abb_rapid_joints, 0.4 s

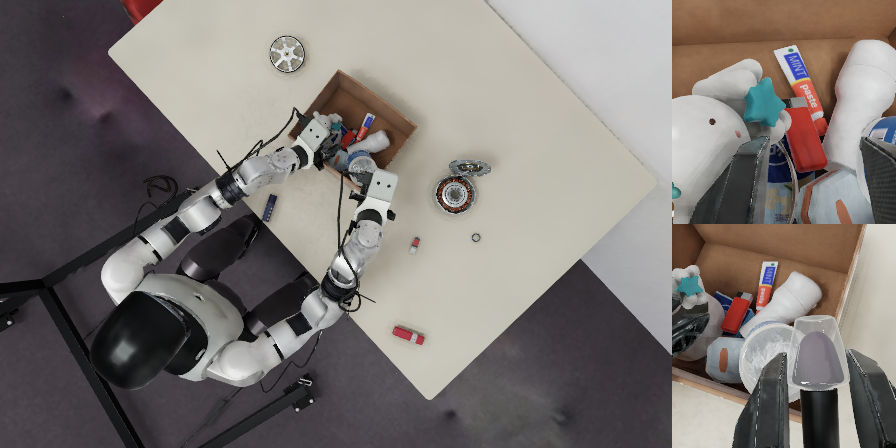R joints -71 -30 3 25 21 79 21, 454 -137 197, 74 32 -59, 35 -93 -5, 26. L joints -76 3 -15 62 -41 39 15, 485 0 99, 77 -27 -57, -22 -96 16, 36. Camera 295 -150 1186, 4 3 -100, 60 -80 0
T_ROB_R: MoveAbsJ [-71.1,-30.2,3.3,24.6,20.8,78.7,21.5], vmax, fine, tool0;
T_ROB_R: g_MoveTo 26.4;
T_ROB_L: MoveAbsJ [-76.0,2.8,-14.6,62.1,-41.4,39.2,14.6], vmax, fine, tool0;
T_ROB_L: g_MoveTo 36.0;

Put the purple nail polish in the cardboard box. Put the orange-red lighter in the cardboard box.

T_ROB_R: MoveAbsJ [-81.9,-22.4,-0.2,35.9,17.4,70.6,13.3], vmax, fine, tool0;
T_ROB_R: g_MoveTo 0.4;
T_ROB_L: MoveAbsJ [-74.9,11.9,-15.7,41.9,-45.5,59.6,14.8], vmax, fine, tool0;
T_ROB_L: g_MoveTo 52.8;
